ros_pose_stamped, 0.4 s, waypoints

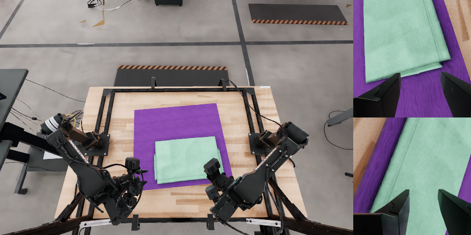R -177 -123 168, 40 45 -80, 70 41 58, 28. L -188 150 190, 28 -59 -75, -91 8 -40, 39. Camera -253 8 928, 42 0 -91, -1 -100 -1
right_pose: {position: {x: -0.1768, y: -0.1230, z: 0.1684}, orientation: {x: 0.447, y: 0.837, z: 0.307, w: 0.074}}
right_gripper: {position: 0.0285}
left_pose: {position: {x: -0.1876, y: 0.1496, z: 0.1899}, orientation: {x: 0.589, y: -0.729, z: 0.341, w: 0.082}}
left_gripper: {position: 0.0392}

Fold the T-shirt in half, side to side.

right_pose: {position: {x: -0.1269, y: -0.0452, z: 0.1738}, orientation: {x: 0.304, y: 0.916, z: 0.251, w: 0.075}}
right_gripper: {position: 0.0283}
left_pose: {position: {x: -0.1246, y: 0.2134, z: 0.2261}, orientation: {x: 0.575, y: -0.735, z: 0.274, w: 0.232}}
left_gripper: {position: 0.0396}
